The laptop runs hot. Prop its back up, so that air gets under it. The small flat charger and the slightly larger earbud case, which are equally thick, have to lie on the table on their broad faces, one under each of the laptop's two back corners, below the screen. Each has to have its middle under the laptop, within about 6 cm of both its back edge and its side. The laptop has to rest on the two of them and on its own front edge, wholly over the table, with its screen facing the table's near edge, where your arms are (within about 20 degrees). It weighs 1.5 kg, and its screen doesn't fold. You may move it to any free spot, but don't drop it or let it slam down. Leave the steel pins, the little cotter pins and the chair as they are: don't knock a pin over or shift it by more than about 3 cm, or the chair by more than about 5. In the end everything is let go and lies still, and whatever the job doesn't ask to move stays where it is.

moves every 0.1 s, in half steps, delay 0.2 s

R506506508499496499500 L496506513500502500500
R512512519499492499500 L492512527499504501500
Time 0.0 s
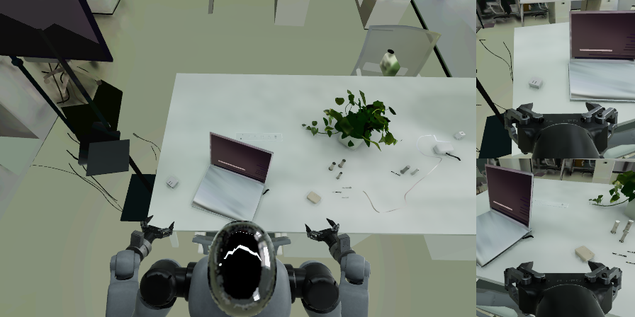C559 R591802351479559578596500527102e583761206 L418801352521558579596502473102e417752204

R529526540496482499495 L482526556496510502500e411516563
R540536555494474497495e631494572 L476538578494514500500e384516590
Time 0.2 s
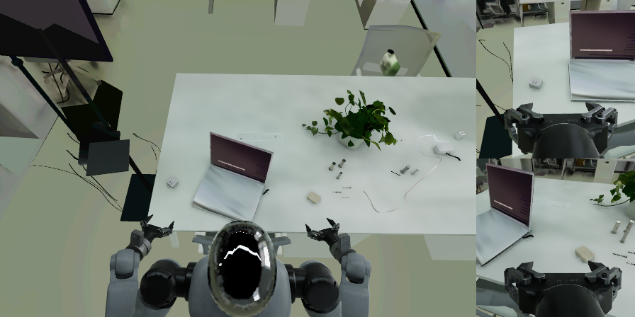C559 R591802352477559577596499529102e586762207 L418802354521558579596502472102e414753206

R553540567494472495493e643482589 L468548589493514502493
R553548567493470496495 L465552592493514502493
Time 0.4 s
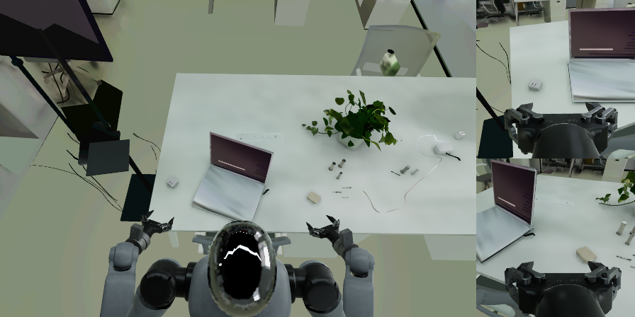C559 R593805356471560575593500536100e595762213 L416804361525559577595502468102e405755213

R555548568493470496493 L464550594494516500492e401494618
R557548568493470493495 L461550594493514502500e406478622
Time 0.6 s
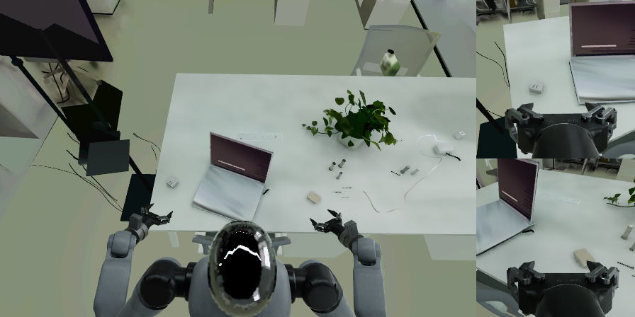C559 R598809363464562570589499546096e609760222 L414809370529561574593502462098e394757224

R556546569494470495494 L457554593492514503495
R559544569493472496500 L461552594493514502500
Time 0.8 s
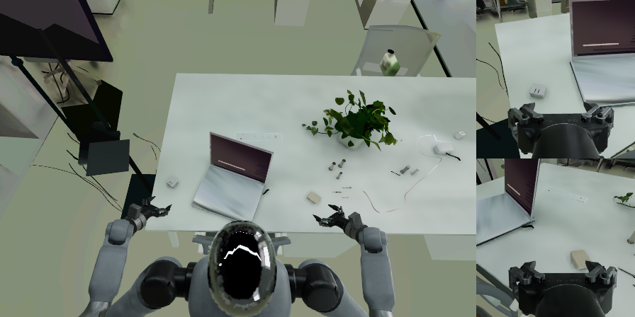C559 R602814370457564564582499557092e620759233 L411813381533562571590502456094e384757237

R557542562493476496495 L462548584493512502495
R551536557494478495500 L466544574493510502500e470484605
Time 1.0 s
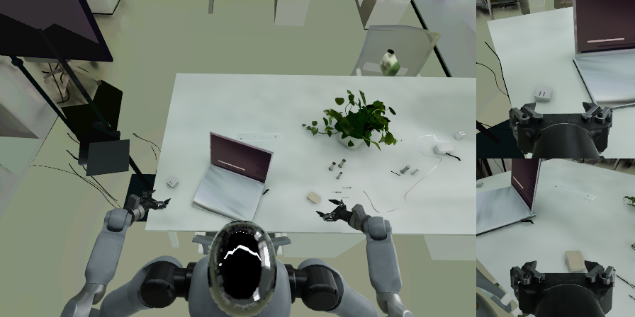C559 R607818376451566557575499566089e628756246 L408818390537564568587501451091e377755250

R537526539496486496500 L474532550496506502500e481486572
R526514528497494497500 L479522529496504502500
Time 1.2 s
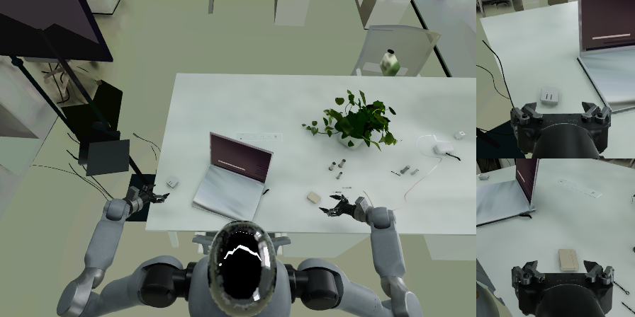C559 R611822382446568551568500573087e633754257 L405822399540565564585501447088e374754261

R512506514 L493512510
R506502505 L493502505
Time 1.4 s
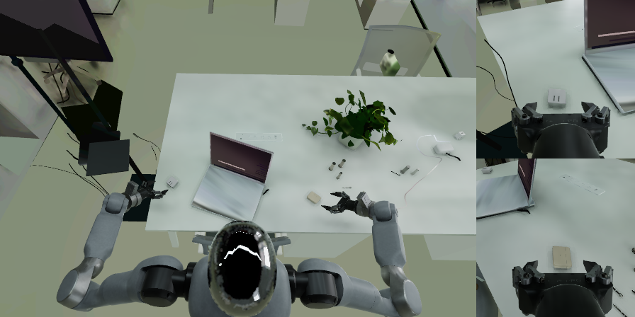C559 R615824386445569547565500576086e634754265 L403824404541566563583500445087e372753268

R501502501
R500500500
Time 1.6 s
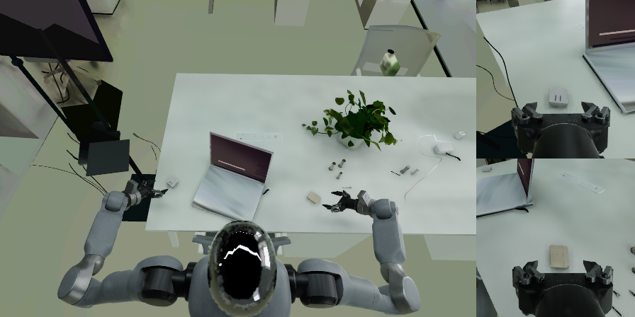C559 R615825387445569547565500576086e634755267 L402825405541567562583500445087e372753270

hold
hold
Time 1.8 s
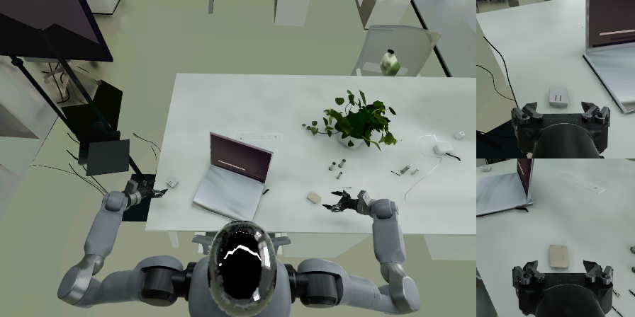C559 R616825387445569547565500576086e634755267 L402825405541567562583500445087e372753270

hold
R492514506 L506514511
R482528514500498500500 L514528521
R469552526500496503491 L526548534501504499492
R462564536501498501491 L528564544503504500492
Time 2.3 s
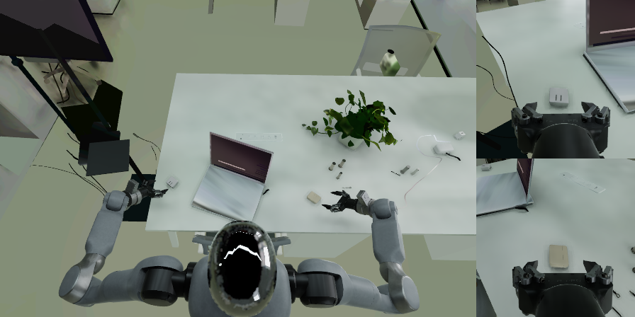C559 R615826387445570546564500577086e634756268 L403827406541567562583500444087e373754272

R458566535499498501490 L526566545500502500491
R459560533499498501495 L526562545499502499495
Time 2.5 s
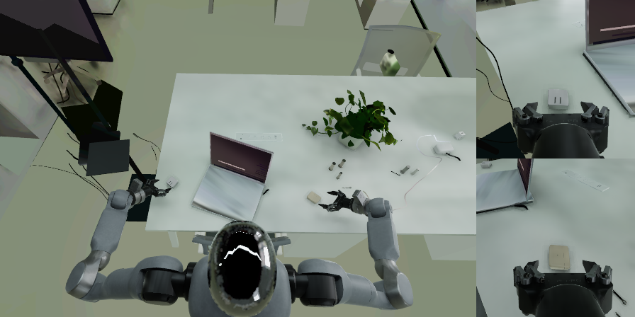C559 R611832390444569546563500577081e631760271 L406832410542566562582501442083e375759276

R473540527 L517538534
R484524518 L508524518
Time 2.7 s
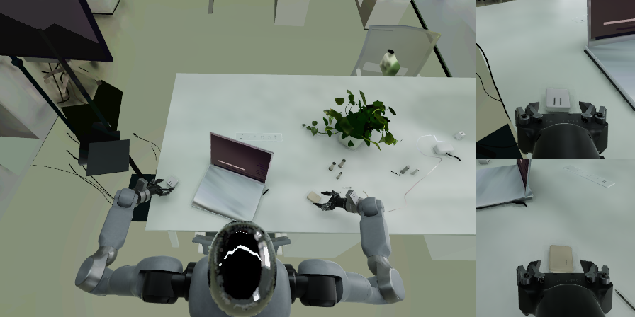C559 R607839393444569545562500578075e628764275 L409839414543566561581501441078e379763281

R498508509501500499460 L502510507500500500460
R499502504501500499460 L504502504500500500460
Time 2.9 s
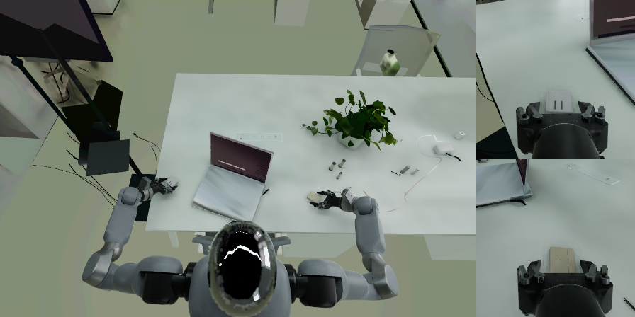C559 R604843396443569544562501578074e626767278 L411843417544566561581501441076e381766285

R501500501500500500460 L501500501500500500460
R500500500500500500460 L501500501500500500460
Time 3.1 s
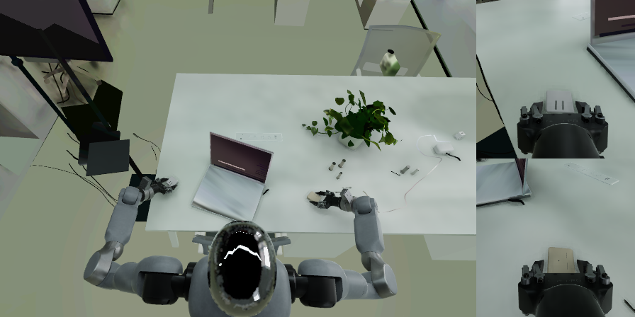C559 R604843396443569545562500578056e626767279 L411844418544566561581501441058e382766285

R500500500500500500460 L501500501500500500460
R500502500500500500460 L501500501500500500460
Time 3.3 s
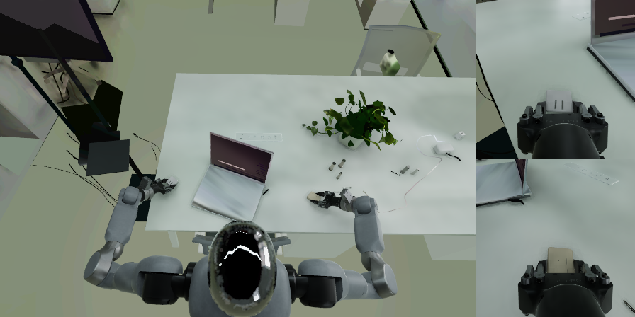C559 R604843396443569545562500578049e626767279 L411844418544567561581501441050e382766286

hold
hold
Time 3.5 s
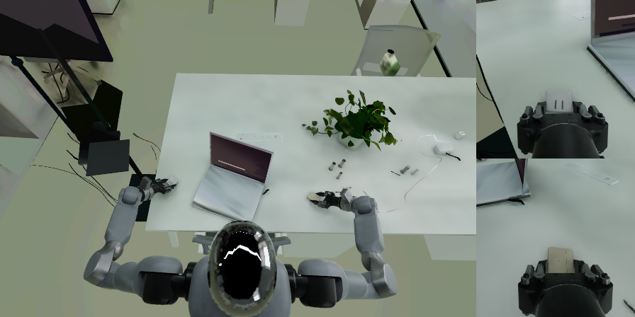C559 R604843396443569545562500578049e626767279 L411844418544567561581501441050e382766286

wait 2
R501486501500510500490 L500484500
R501470501500518500490 L500468500
R510460509503532500490 L541448494
R522456523503546500490 L583438486
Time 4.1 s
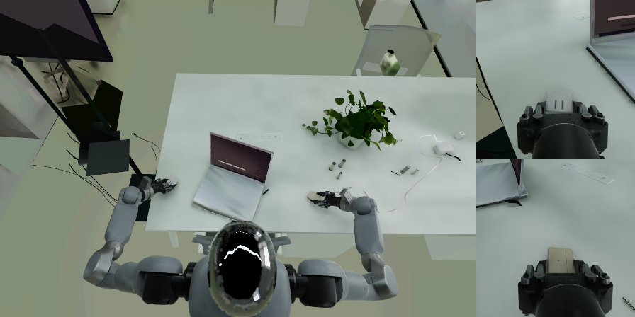C559 R604842397446570547566501575049e626767276 L411842418543567560581500441050e381766285

R528474528500550500490 L631446478
R532484537501550501490 L643456478
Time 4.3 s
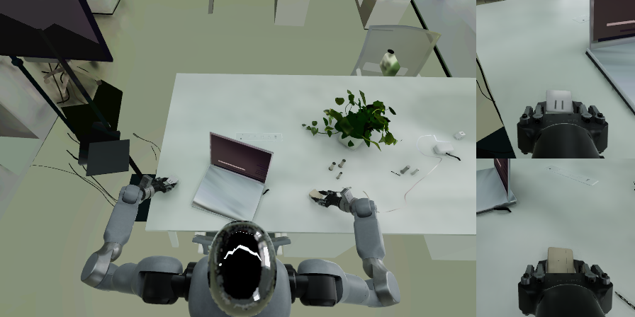C559 R607838399454570555577500564049e626767271 L415838417542568560582501442050e380765283

R535492539503552503490 L653468471
R537492539501552501490 L651470469
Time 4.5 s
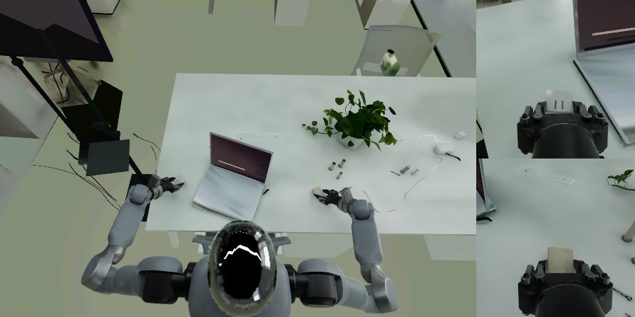C559 R611837402466570563588500548049e623770267 L427833415542568561582501442050e382767281

R538498542501552501490 L651478469
R541498550504552501490 L650484471501500499490e513510525
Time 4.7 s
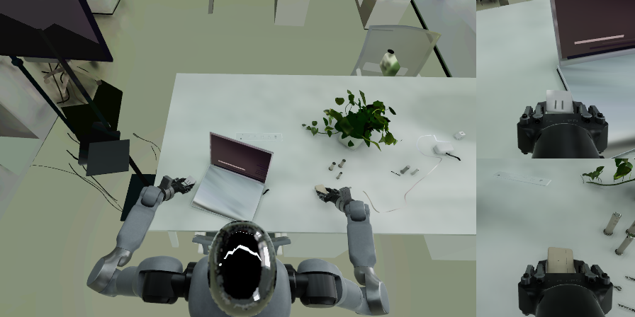C559 R616837406479570568595500530049e618776267 L442831412542567561582501442050e385771280

R529510540504532501490e490510523 L650488471e490484550
R518524525500512500490 L644492468
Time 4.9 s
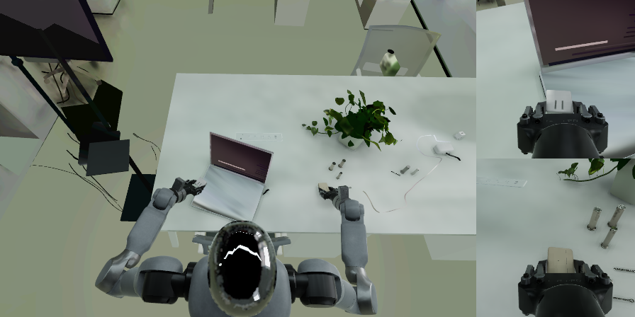C559 R621838410493570571599500510049e612781268 L457830409542567561582500443050e389775281

R513526509 L646496467
R504518504 L647496468
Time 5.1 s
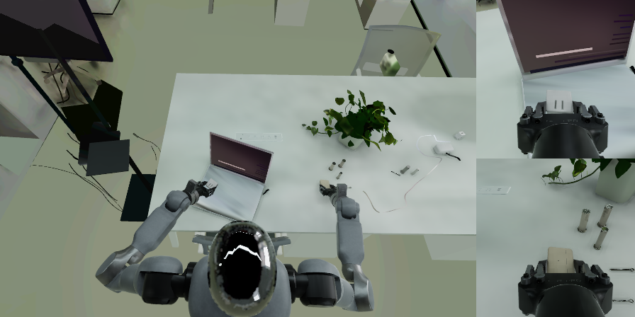C559 R623839414499569572600500501049e611782270 L472829407542567562582501443050e389774286

R501510501e520486499 L647496468
R501506501e525480499 L646498470
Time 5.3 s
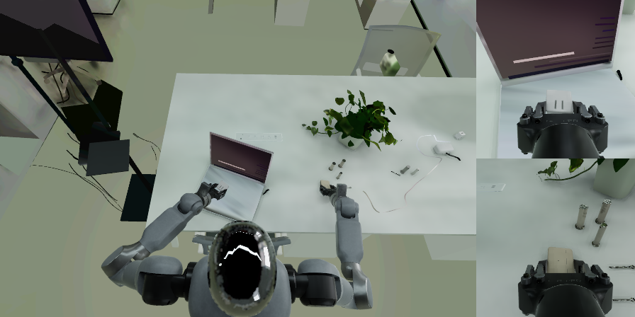C559 R624842415500569572600500500049e611782271 L486829404542567561582501443050e392775293

R504502501 L647498468e576526565
L640500470e587528559
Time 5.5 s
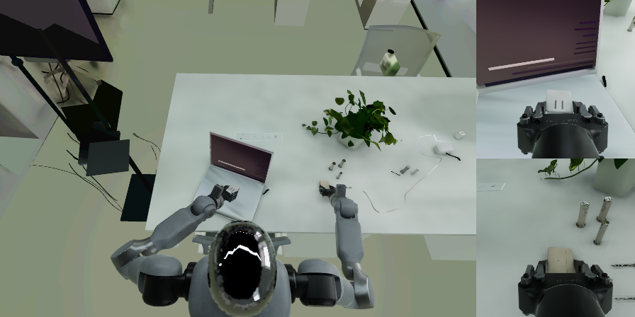C559 R624843415500569572600501499049e612781271 L501829401542567561582501443050e398778299

L638502479
Re523482499 L634506486
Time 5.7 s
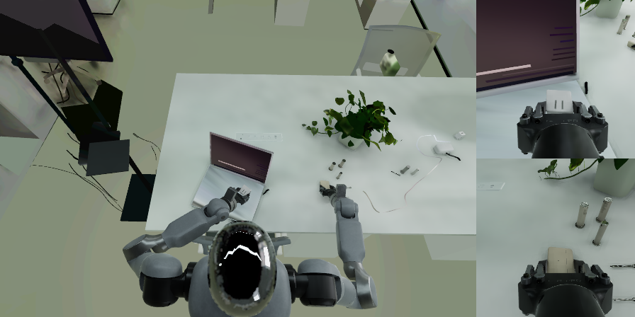C559 R624843415500569572600500500049e613780272 L516829398542567561582501443050e406781306

Re528476499 L624512506
L613520524500498500490
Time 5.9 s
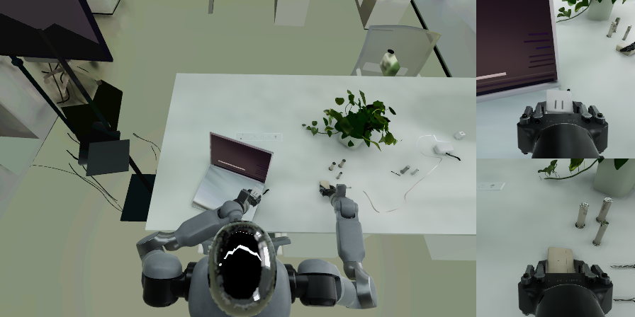C559 R624843415500569572600501499049e614779272 L531828396543566561582501442050e417785310

L597524544e591486563
L589530553e583470572
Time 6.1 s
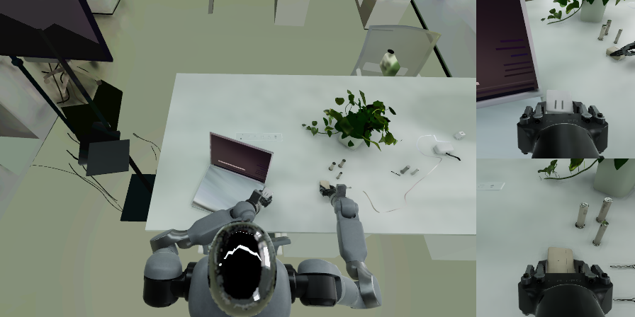C559 R624843415500569572600500500049e616778272 L544829397544566561581500442050e429786314

Re527474500 L562536566
Re533470500 L547550558
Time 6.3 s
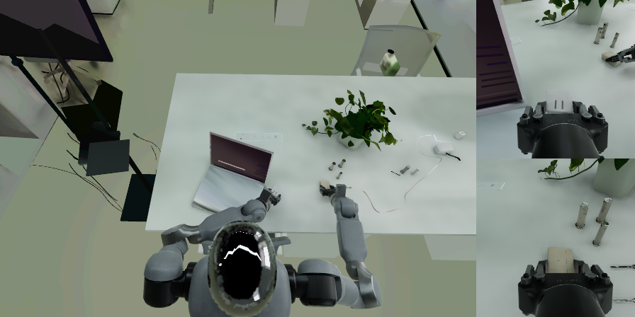C559 R624843415500569572600500500049e616777272 L555831401544566561582500442050e438785320

L517552547
L502542537e515468540
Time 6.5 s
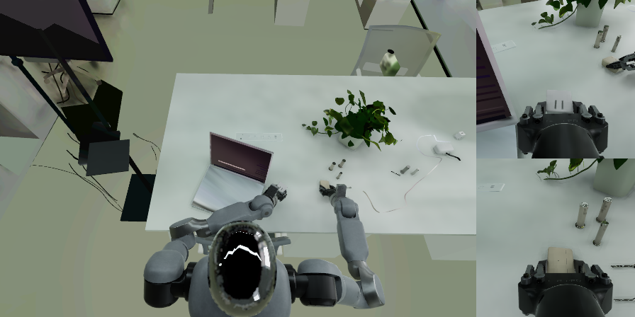C559 R624843415500569572600501499049e618776272 L562834407544566561582500442050e445782325

L495530520e499468540
Re527472503 L494520513
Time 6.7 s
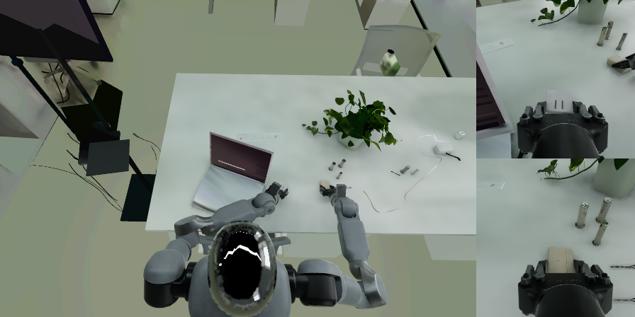C559 R624843415500569572600500500049e619775272 L564839411543566561582500442050e449780328

Re530468503 L496516502
L499512499
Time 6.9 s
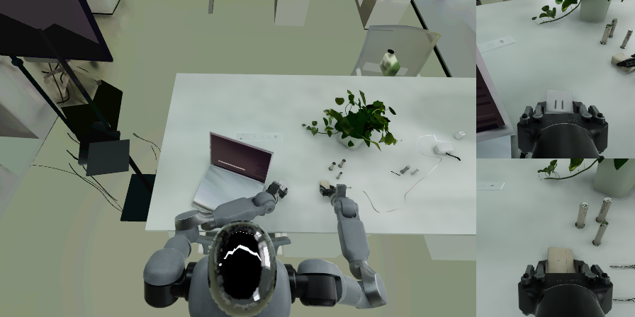C559 R624843415500569572600501499049e620774272 L564841413543566562582500443050e449778332

L501504499e498486514
L501504499e497486516
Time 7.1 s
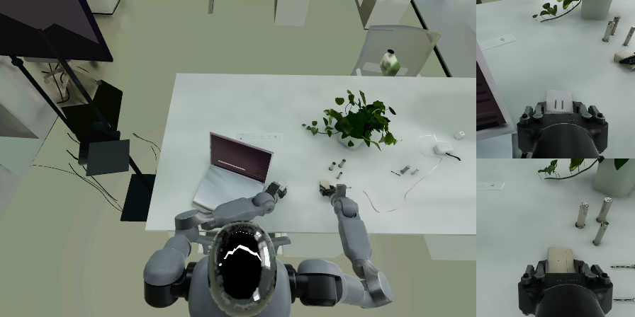C559 R624843415500569572600500500049e622772272 L563843413542566562582501443050e449777332

L497498503
hold
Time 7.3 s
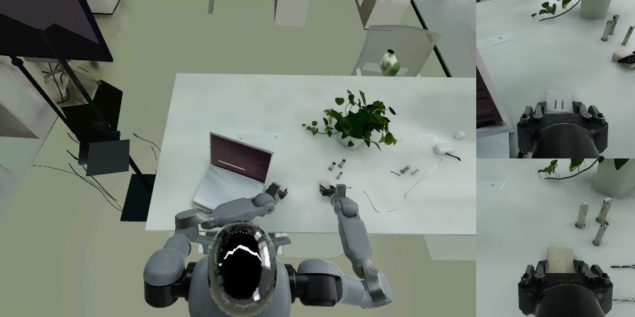C559 R624843415500569572600500500049e622772272 L564843413543566561582500443050e449776333

hold
hold
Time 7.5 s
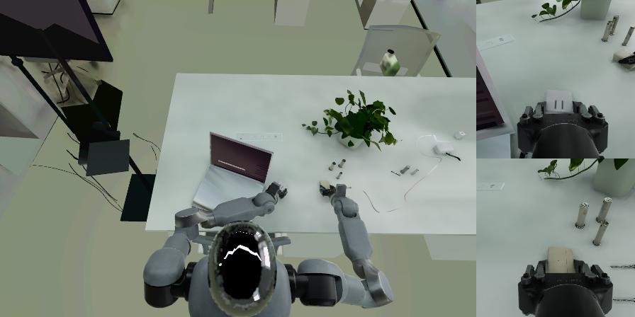C559 R624843415500569572600500500049e623771272 L564843413542566562582501443050e449776334

hold
hold
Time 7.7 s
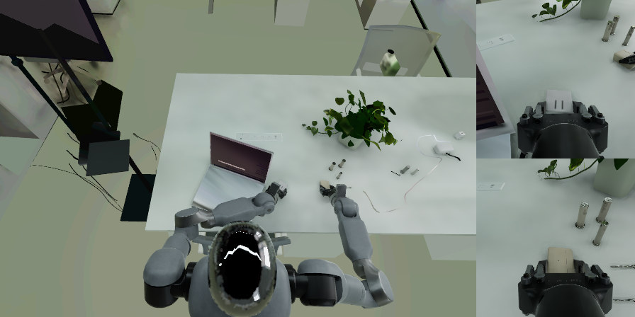C559 R624843415500569572600500500049e623771272 L564843413542566562582501443050e449776334

R499496501501500499521 L500500500499500499522
R499494504503500500521 L500502500499500499522
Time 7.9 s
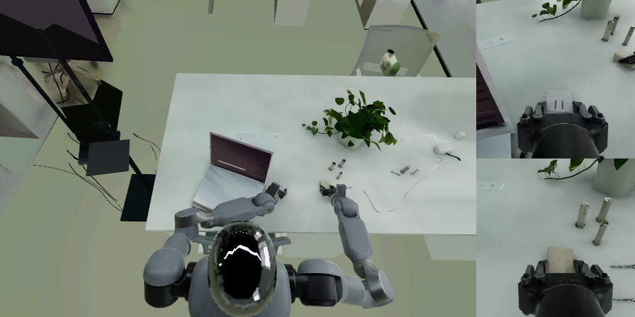C559 R624843415500569572600500500049e623771272 L564843413542566562582501443050e448776334

R499484501503496500518 L497490494500500500519
R499476499501494501506e530466500 L492478490500498500506e484482518
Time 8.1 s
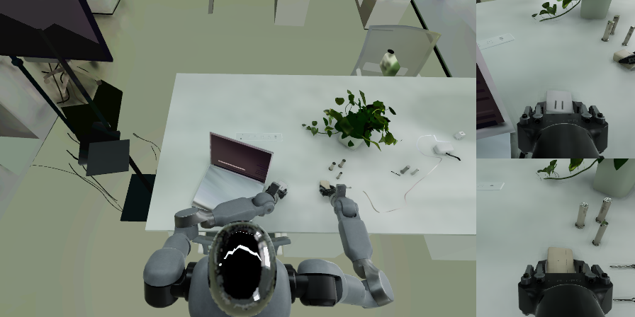C559 R624843415500569572600500499057e623771272 L564843413543566561582500443059e448776334

R501452499500486500500e547442499 L488452478e468478520
R501432496500480497500 L483428471
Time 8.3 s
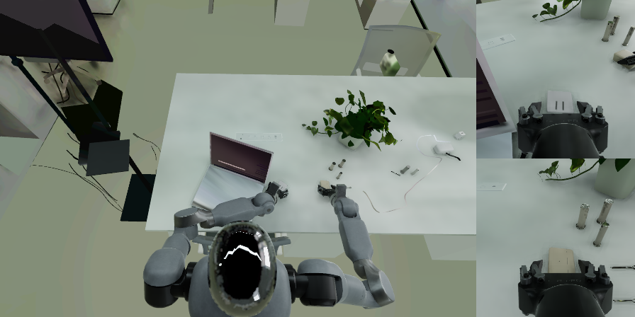C559 R624842415499569573600501501068e625769272 L563842412542567561582500443071e447775334

R477430493501478499495 L458428457500506500500
R450444484501476499495 L434436451499508499500
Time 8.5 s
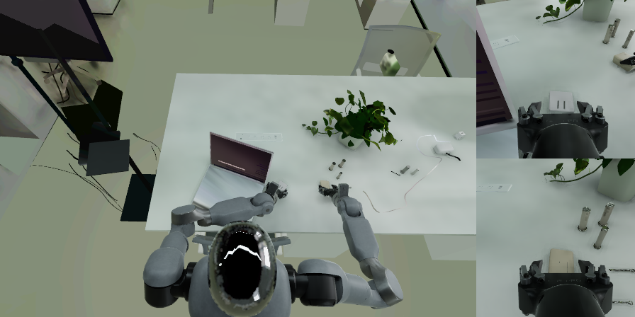C559 R624838414495569572600501507069e629764272 L560837410541567562583501444071e443773336

R421472477500478500489e524460492 L400460459500510500500e375466498
R407490478500482500491e515474495 L391474456500514497500e364452490
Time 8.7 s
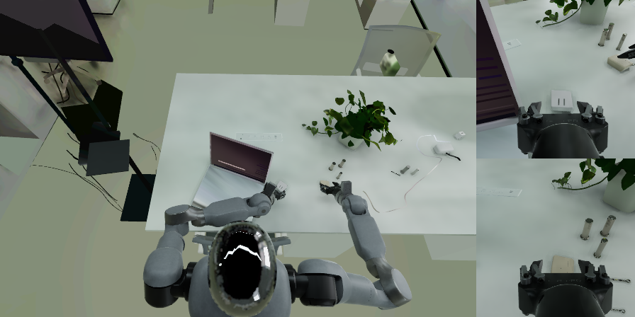C559 R621831413490569571599500515067e633758271 L554831406542567561582501443071e435772336

R395502476500482500486 L377488478500518500494
R395500476501482501490 L379492491500520500494
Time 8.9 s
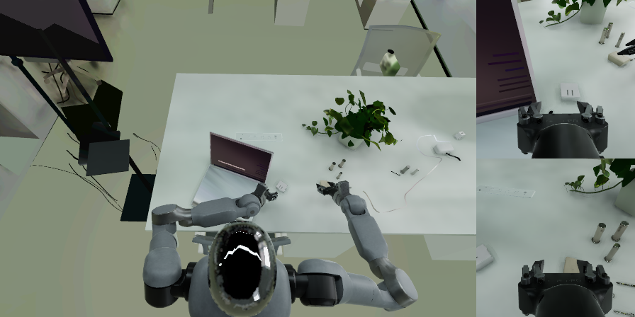C559 R613829411485569570598500521061e634755270 L543828402544567559580501440071e422768335

R397498477501484501486 L374496521500520503485
R395500476501484501490 L373504536499522501488
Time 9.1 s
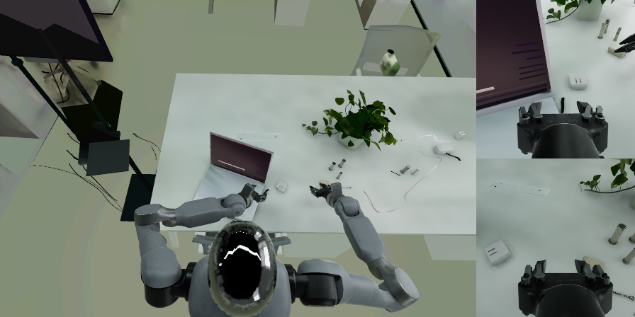C559 R603829408481570569596500527053e635755270 L530827400548567556575500434068e408762333

R394500474500482500485e502498510 L368506551500522503481
R397500474500484500490e502496515 L363514554499522504487
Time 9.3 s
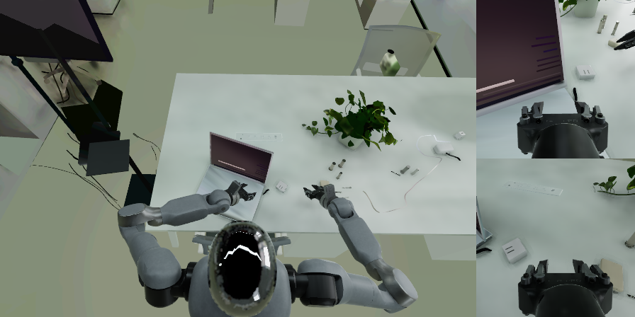C559 R593830406477569568595500532045e634755270 L518827402553568551569500428060e396754330

R398494478501484501486 L367514555499522504481
R397494480501482501490 L361514558499520504487
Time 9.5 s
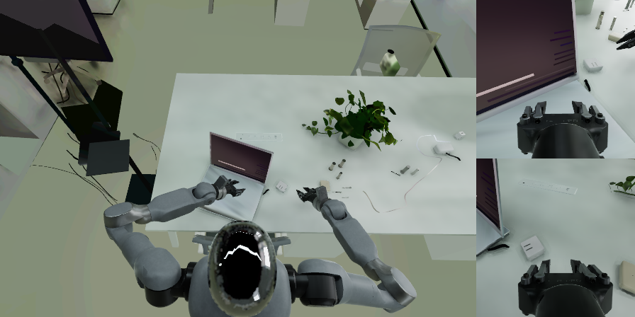C559 R583831403473570566593500538036e634756271 L505827407558568545562500422049e389747327

R397496480501482501485 L360516557499520504481
R397494480501484501490 L357516560499520504487
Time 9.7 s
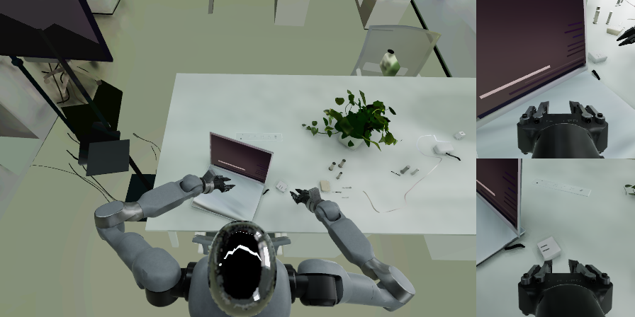C559 R573831400470570565590500543028e633757272 L493828411561568540555500416038e384741325

R397496477501484501487e490514526 L357516560499520504482e503498506
R395494479501484501491e490512532 L353514562500518506487e515510513
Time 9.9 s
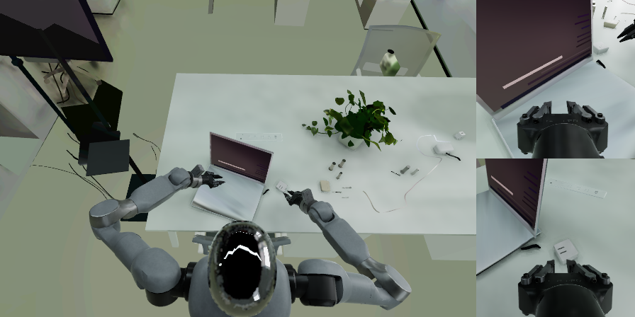C559 R563831398466570563588500548020e632759273 L480829416564569533546499411027e382738325

R408494482501484501491 L371512556500514503488
R417492485501486501500 L384512551500514503494
